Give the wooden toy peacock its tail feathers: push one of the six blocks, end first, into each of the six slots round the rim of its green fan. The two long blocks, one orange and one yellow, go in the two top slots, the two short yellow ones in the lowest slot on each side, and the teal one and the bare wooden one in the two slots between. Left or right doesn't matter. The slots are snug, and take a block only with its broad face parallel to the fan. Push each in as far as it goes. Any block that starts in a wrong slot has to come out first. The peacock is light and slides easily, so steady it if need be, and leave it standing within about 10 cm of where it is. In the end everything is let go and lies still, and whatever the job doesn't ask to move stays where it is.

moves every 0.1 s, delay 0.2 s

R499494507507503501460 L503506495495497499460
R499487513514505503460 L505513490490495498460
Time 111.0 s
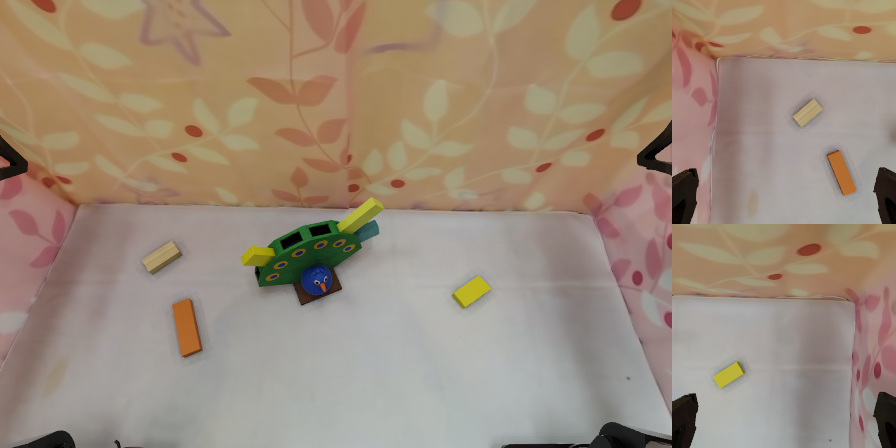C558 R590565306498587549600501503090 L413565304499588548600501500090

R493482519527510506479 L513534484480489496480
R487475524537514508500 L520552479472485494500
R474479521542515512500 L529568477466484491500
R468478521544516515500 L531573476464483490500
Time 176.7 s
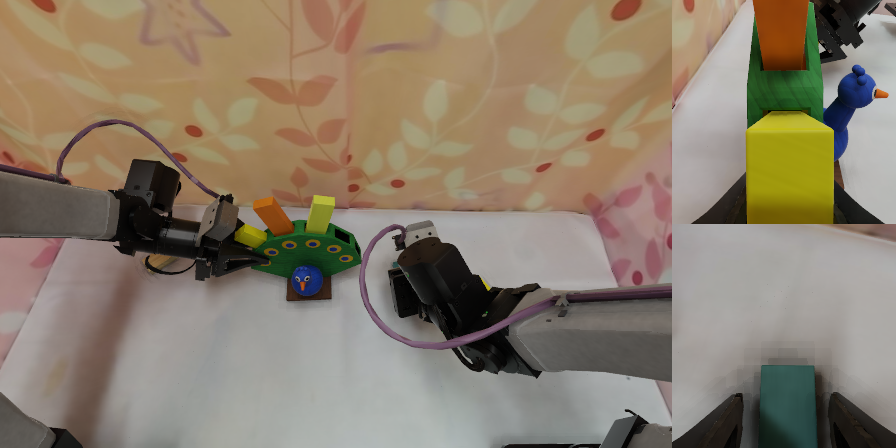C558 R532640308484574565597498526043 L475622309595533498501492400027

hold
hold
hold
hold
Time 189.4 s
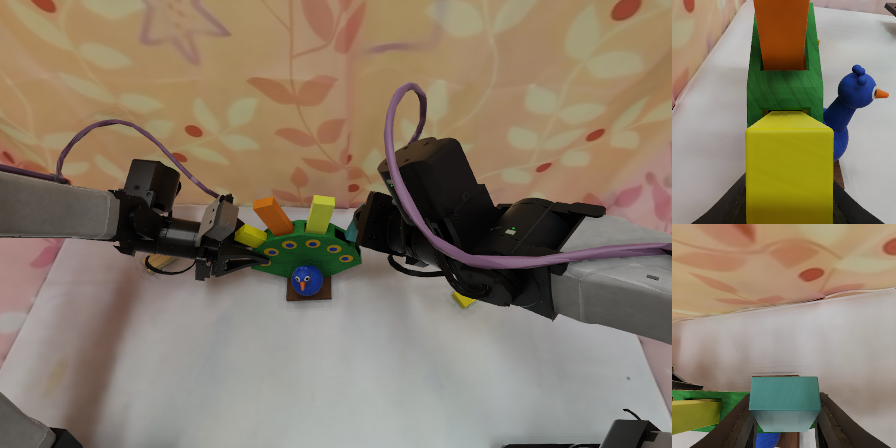C558 R513606314463571560589545502028 L475622309595533498501492400027

R494486509506502506490
R494487508505501505490
R496490507504501504490
R497492505503501503490
R499495503
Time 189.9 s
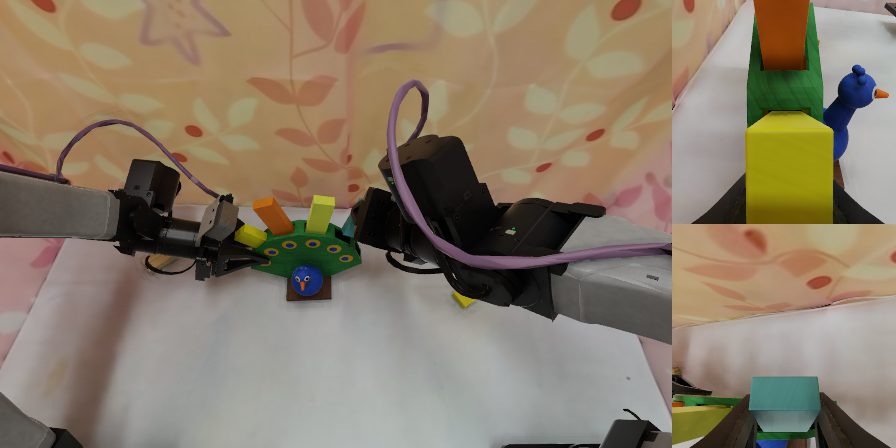C558 R512604315461568562588548503028 L475622309595533498501492400027

R500497502
hold
hold
hold
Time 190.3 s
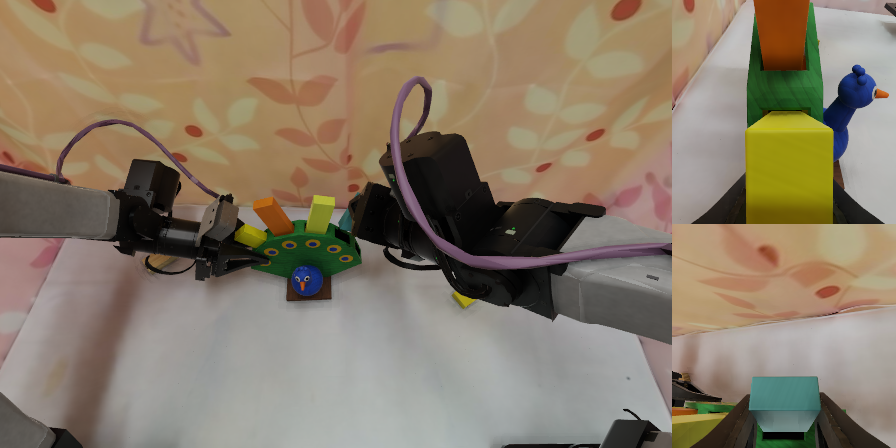C558 R511603316460566564587549503028 L475622309595533498501492400027

R502502496499501498490
R503504493499503498490
R503506491498503497490
R503506491498503497490
R502506493498502498490
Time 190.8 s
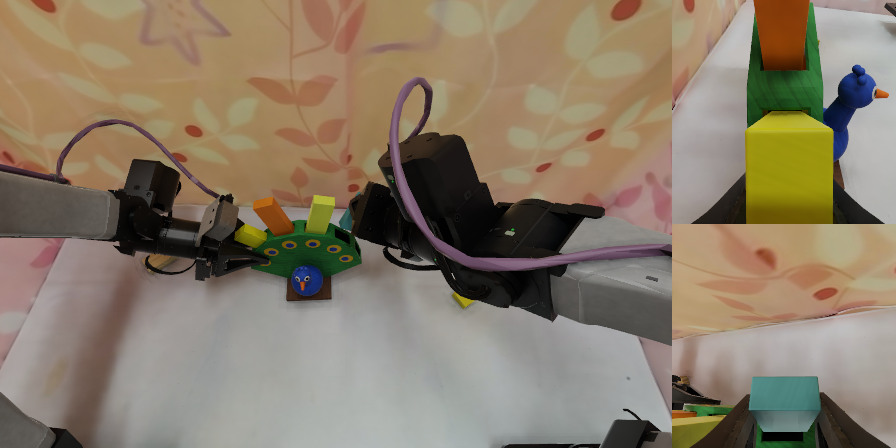C558 R511603315462566565587549502028 L475622309595533498501492400027

R501507494
R498507496
R495506497
R495504498
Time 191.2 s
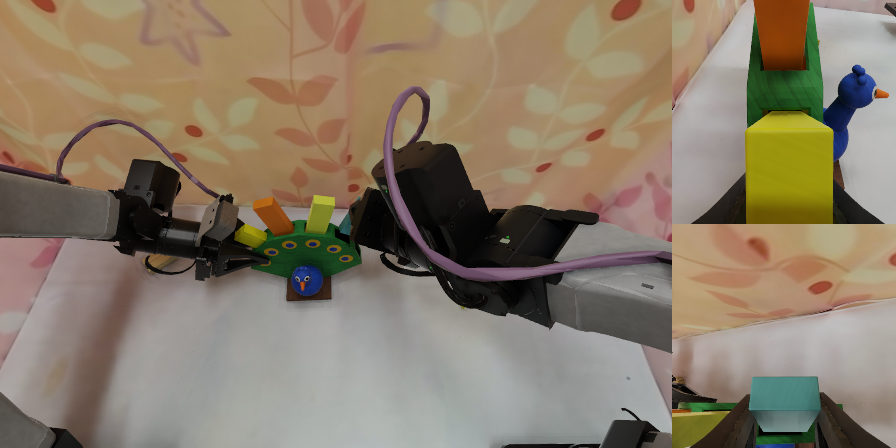C558 R511604314464567565588548500028 L475622309595533498501492400027

R496505499
R497503500
R497503500
R497502500
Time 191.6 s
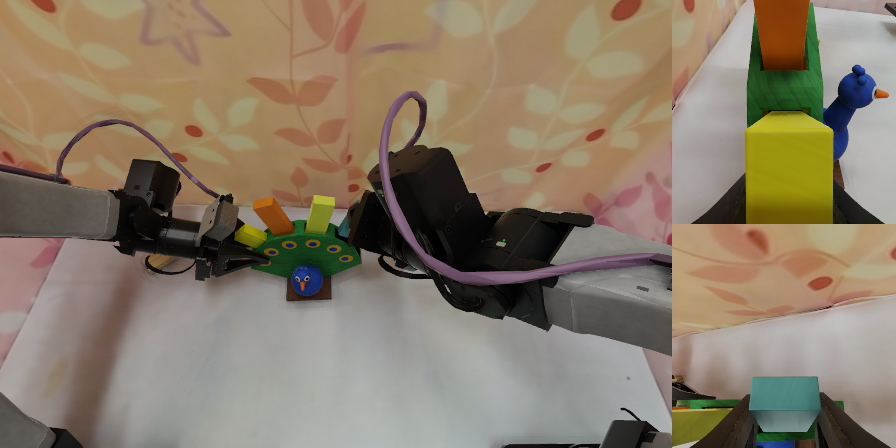C558 R511604314464567565588548499028 L475622309595533498501492400027

R497503500
R497501500
R497499500
R498497500
hold
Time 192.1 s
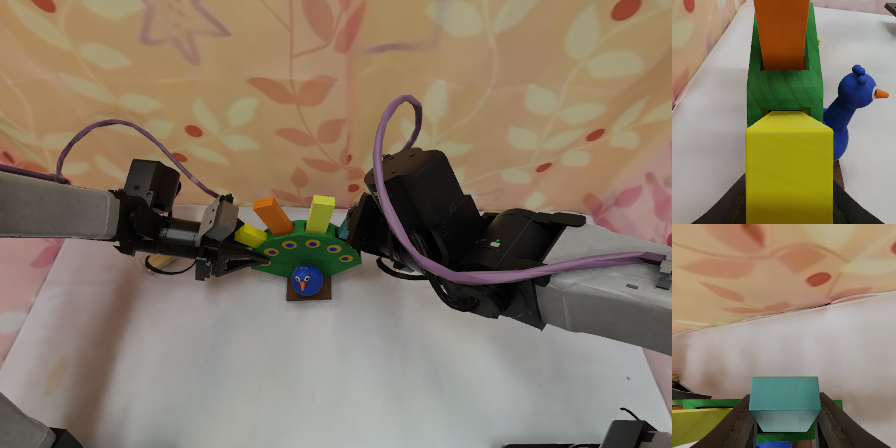C558 R510605314464568564588547499028 L475622309595533498501492400027

hold
hold
hold
hold
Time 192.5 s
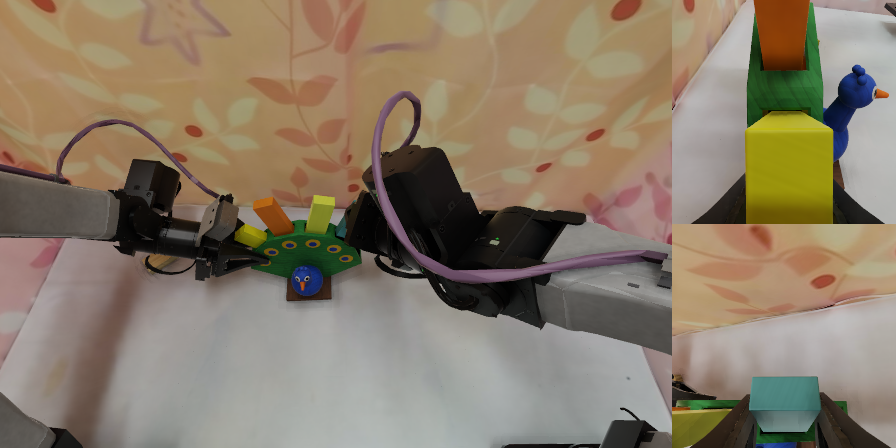C558 R510605314464568564588547499028 L475622309595533498501492400027

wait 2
R498499501501499501490
R496498502
R495498502502499501490
R494499502
R495501501503500502490
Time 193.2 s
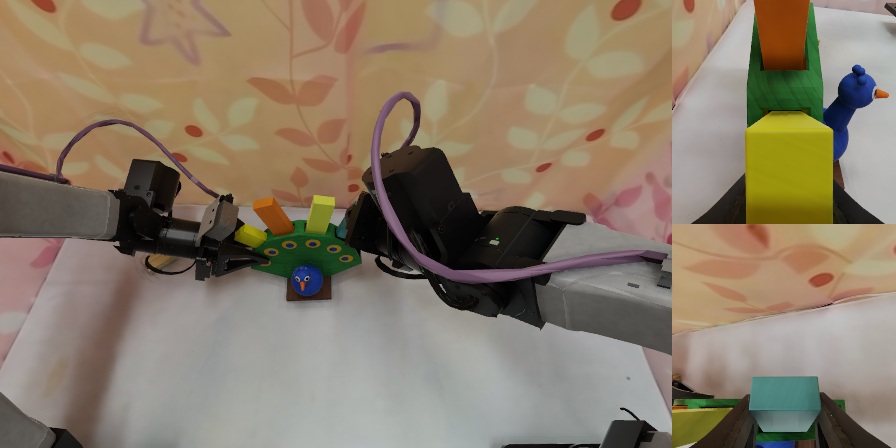C558 R510605314464568564588547499029 L475622309595533498501492400027

R495502501503502504490
R496504498507505508490
R497508496510508512490
R497508495512510516490
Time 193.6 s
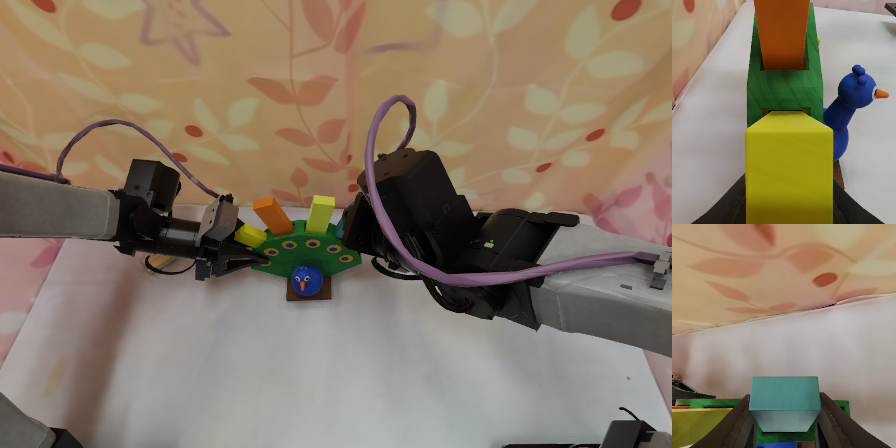C558 R509606313464565567587549499029 L475622309595533498501492400027

R497508496511510516490
R497507497510510515490
R496507498508508512490
R497506498507507511490
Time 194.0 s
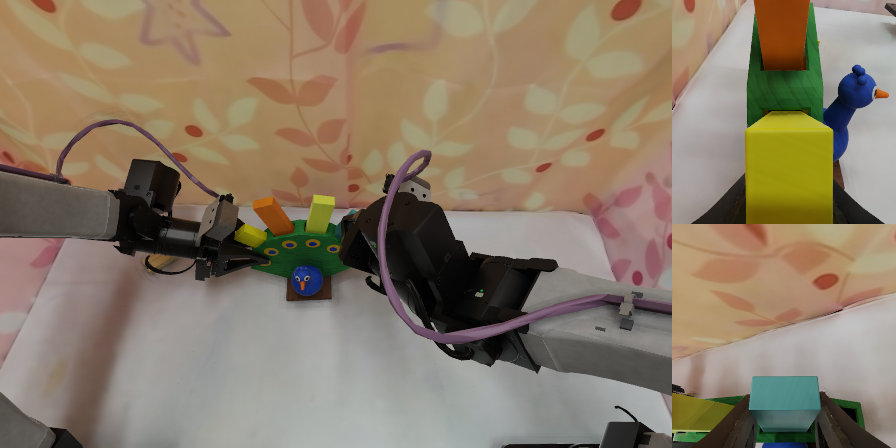C558 R508609312464553577580559497028 L475622309595533498501492400027

R497506498506506510490
R498505498505505509490
R498504498503503506490
R498504499502501505490
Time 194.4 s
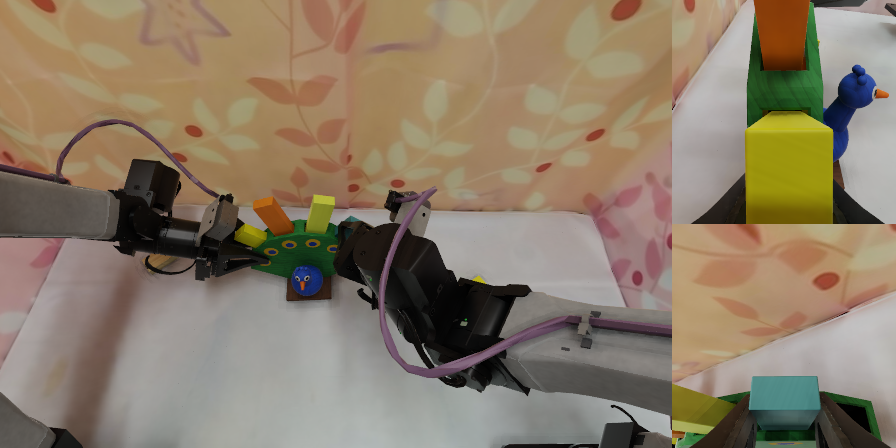C558 R507610311466546582576564495028 L475622309595533498501491400027

R498504499501499503490
R498504498500499503490
R499504498
R499504498
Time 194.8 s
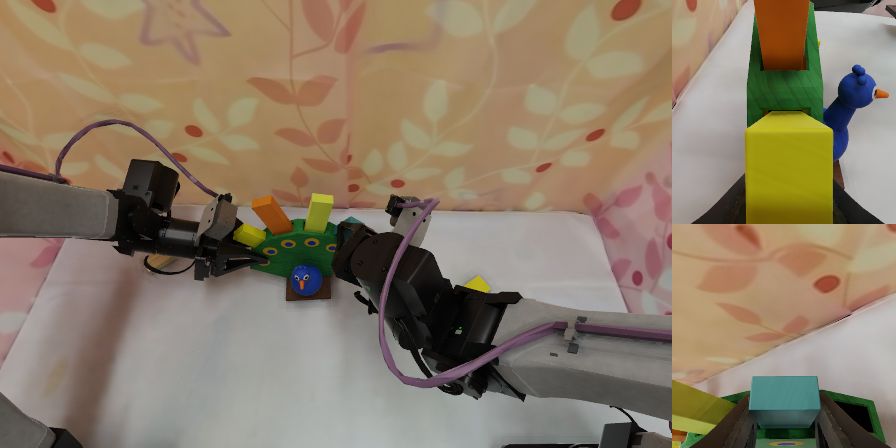C558 R507610311467544583575566495029 L475622309595532499502491400027

R499504498
R499504499
R499504499
R499503499
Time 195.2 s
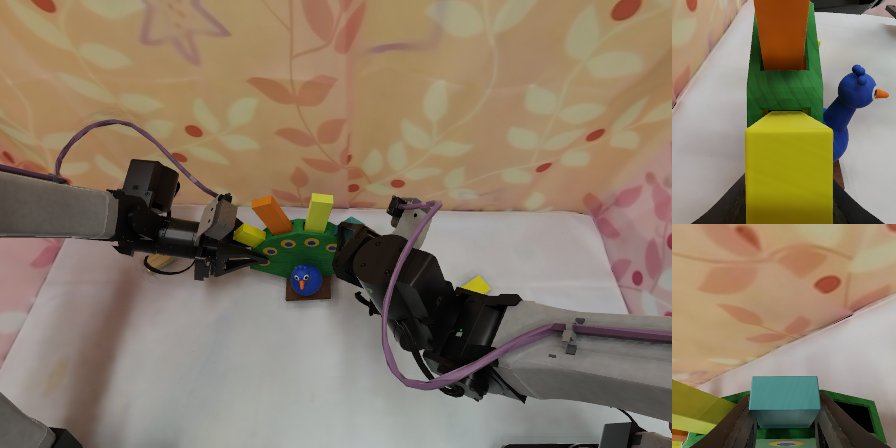C558 R507610311466543584574567496028 L475622309595532499502491400027

R499503499
R499504499
R499504499
R499503499
R499503499
R499503499
R499504499499499500522
R499503499499499500522
R499503499499499500520
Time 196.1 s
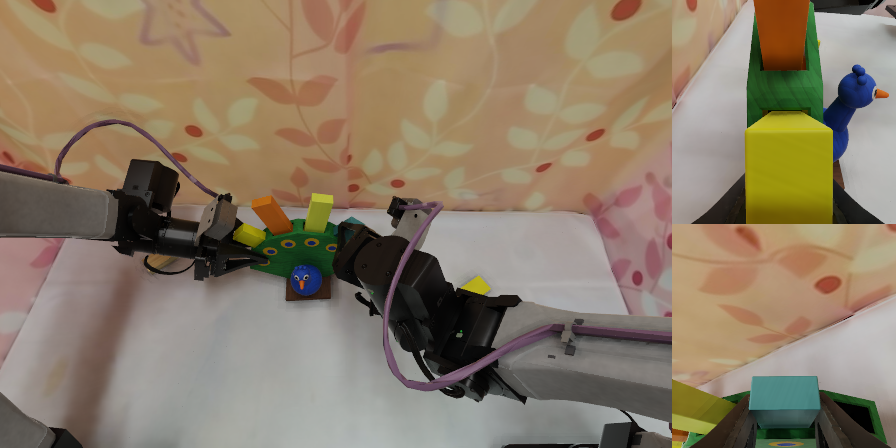C558 R507611311465542584573568496039 L475622309595532498501492400027

hold
R503499500
R503499500 L500500502
R503499500 L500499502
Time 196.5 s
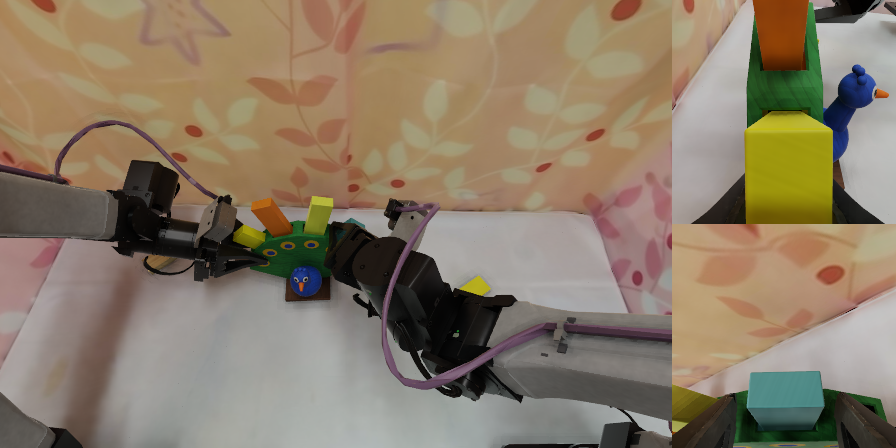C558 R506612311464543583573568496049 L475622308595532498501493400027

R505497501501502498500 L500499502
R507495501502503498500 L500499502
R509494497501503497500 L500499502
R510494493500503497500
R512495483499500494500
R514498475498497491500
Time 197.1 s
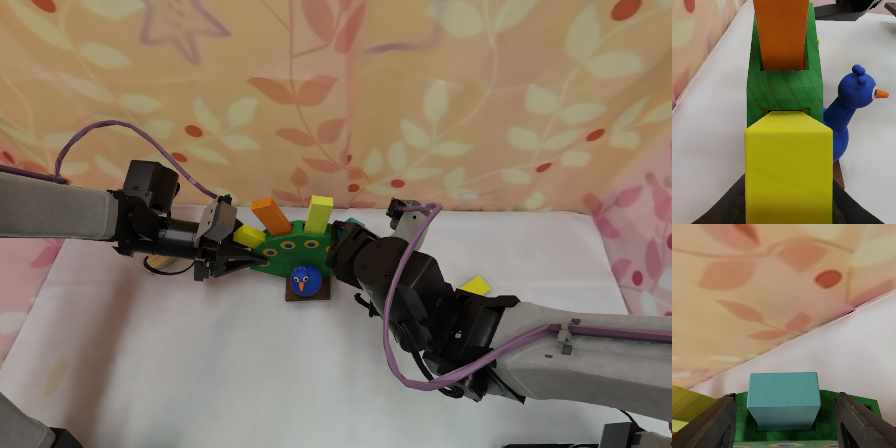C558 R507610310465543583573568496049 L475622309595532498501492400027

R512506471497479477500
R508513472496462464500
R513518473495452454500
R520521473495449450500
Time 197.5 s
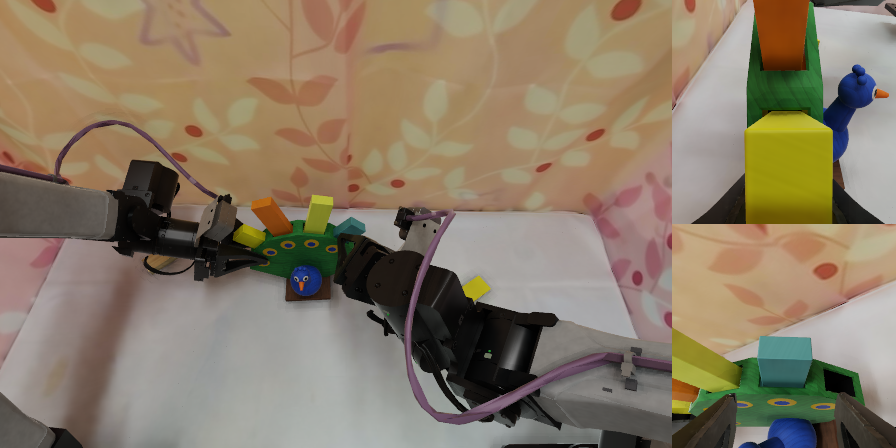C558 R509608302459549577581558506049 L475622309595532498501492400027

R525515474496448450500
R529510475497448451500
R534508478497450452500
R538508479497451452500
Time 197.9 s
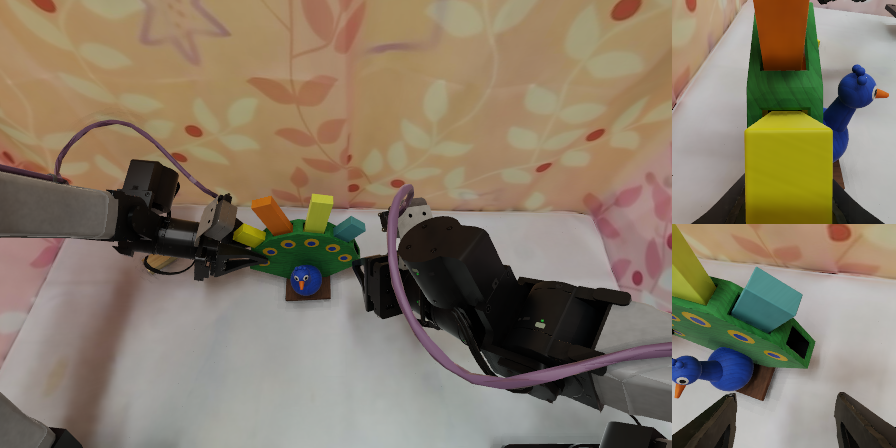C558 R517611298457571556588519544049 L475622309595532499501491400027

R543509482496452451500
R546511486496452451500
R549516490495453450500
R552518493494454449500
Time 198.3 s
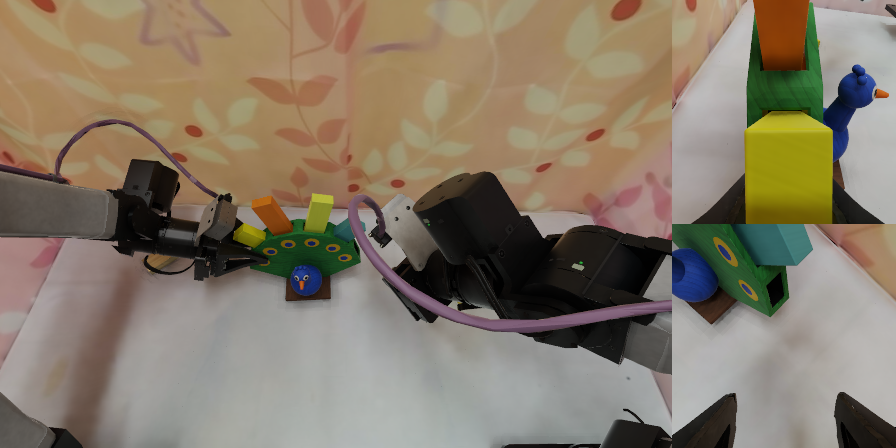C558 R528612296475589538557482580049 L475622309595533498501491400027

R554519497494455450500
R555519502494455450500
R554521505493456452500
R552522508492457452500
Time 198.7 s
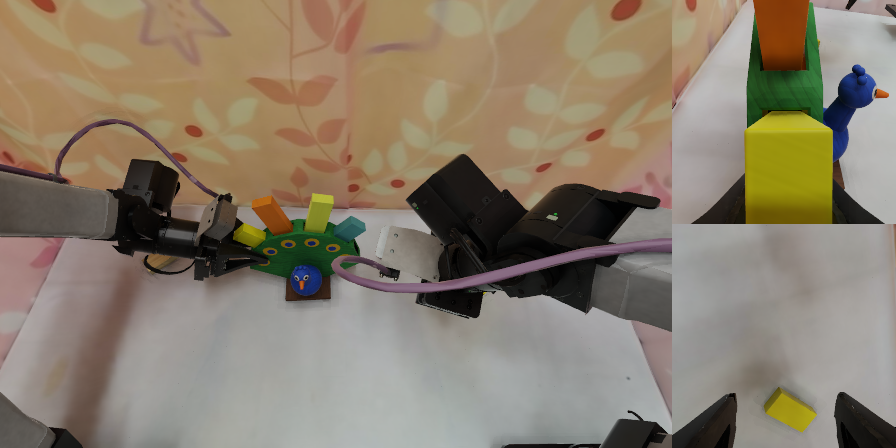C558 R540618296500595530513470595049 L475622309595533498501491400027

R546521506490461457500
R542521502489465460500
R533518497489470467500
R524514495489475472500
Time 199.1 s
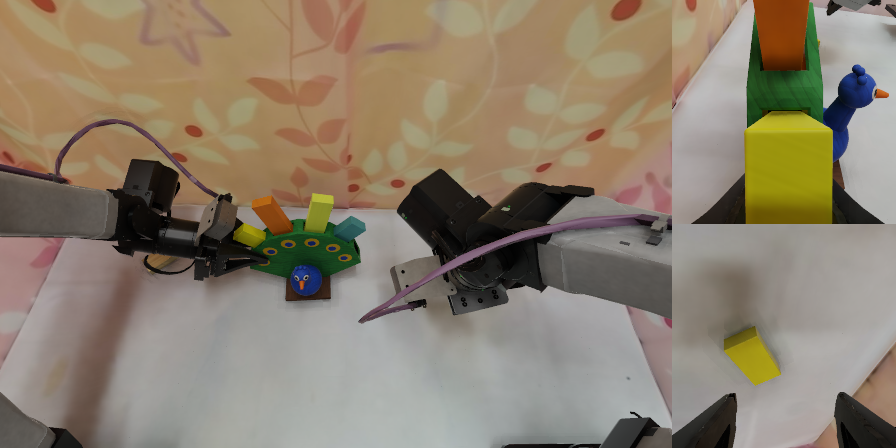C558 R551625299527592529466481592050 L475622309595533498501491400027

R513513496492483481500
R506515496493490489500
R505511493494495493500
R507507491494497494500
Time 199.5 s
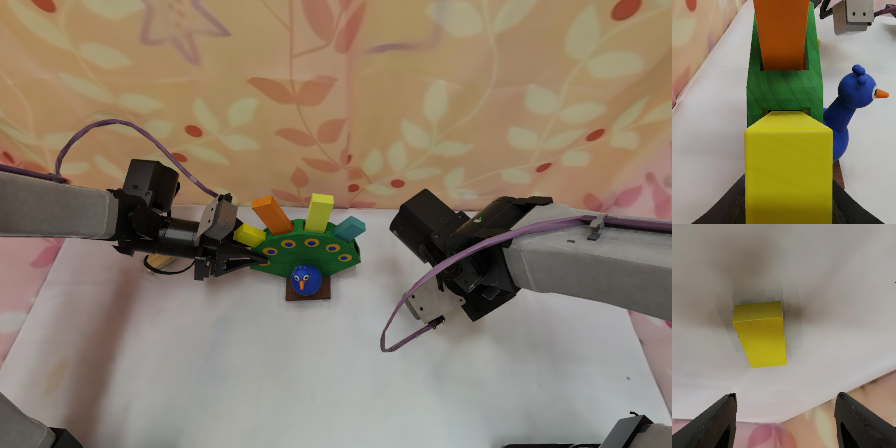C558 R555631299538588530447494585050 L475622309595533498501491400027

R508504490495498495500
R508503490495498495500
R508503490495498495500
R507502492495498495500
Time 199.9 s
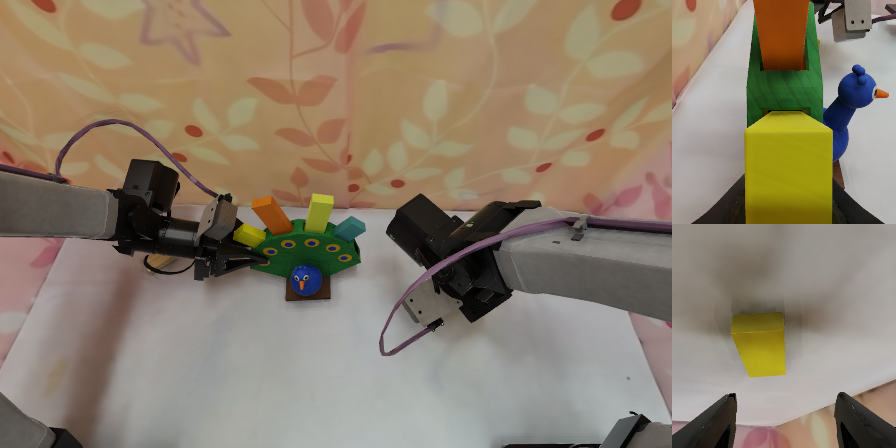C558 R555632299538588530447495584050 L475622309595533498501491400027

R507501492495498495500
R507501492495499495500
R507501492495499495500
R506501493496499496500
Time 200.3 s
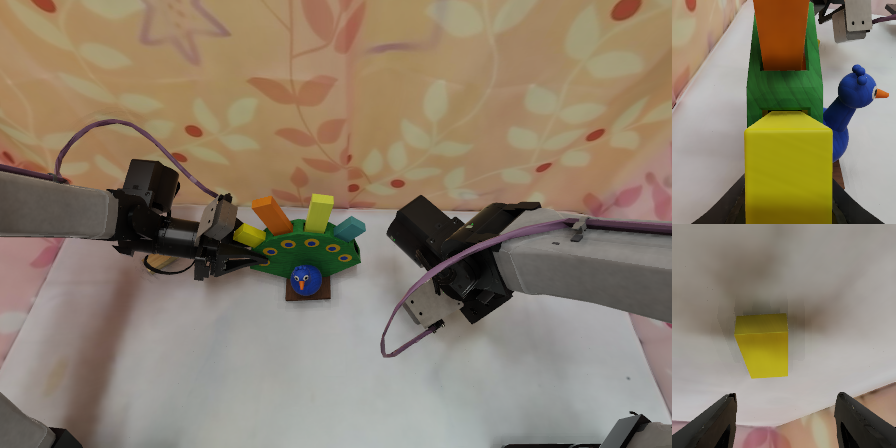C558 R555632299538588529446496584050 L475622309595533498501491400027

R504500496498499497500
R502500498
hold
hold
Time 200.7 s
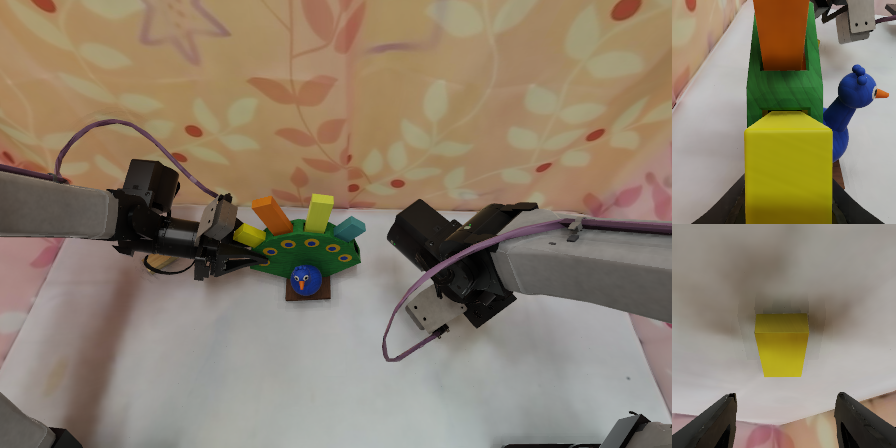C558 R557632297541587527445500584050 L475622309595533498501491400027

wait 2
R500508500
R501514499500501500500
R500516500
R498514502
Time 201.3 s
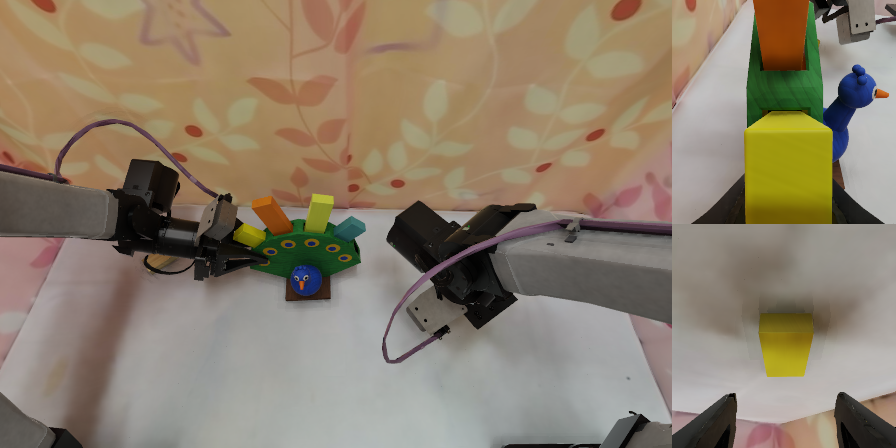C558 R558633296543587526445502584050 L475622309595533498501491400027

R496511505503501503500
R496510505503501503500
R496510505502501502500
R496508505502501502500
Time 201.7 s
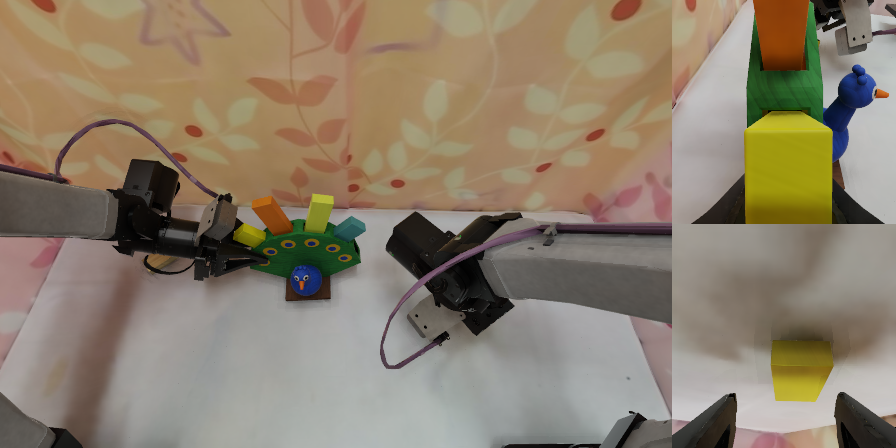C558 R558638295543587525445503584050 L475622309595533498501491400027

R496508505502501502500
R497508504503501503500
R497508503502501503500
R498506503502501502500
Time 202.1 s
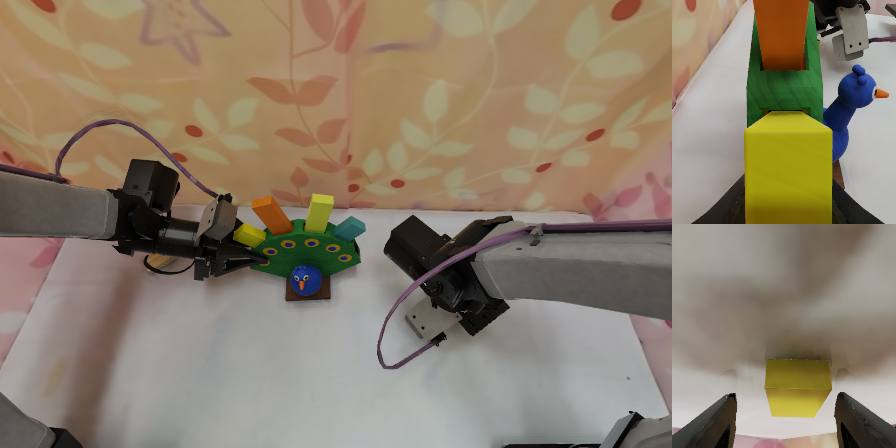C558 R558640296543587525445503584050 L475622309595533498501491400027

R496503504502501502500
R497501504502501502500
R497501504502501502500
R497500504502501502500
